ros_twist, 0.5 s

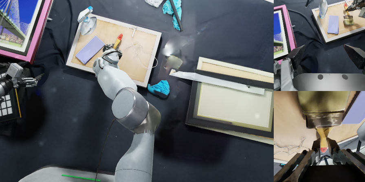R 661 -41 74, 59 3 -81, 33 90 27, 17. L 469 267 226, 63 -33 -70, -47 -88 0, 89. Camera 290 -197 1246, 13 2 -99, 13 -99 0

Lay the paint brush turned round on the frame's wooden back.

right_twist: {linear: {x: 0.004, y: 0.002, z: -0.014}, angular: {x: 0.00, y: -0.01, z: 0.00}}
right_gripper: {position: 0.040}
left_twist: {linear: {x: 0.000, y: 0.000, z: 0.000}, angular: {x: 0.00, y: 0.00, z: 0.00}}
left_gripper: {position: 0.089}
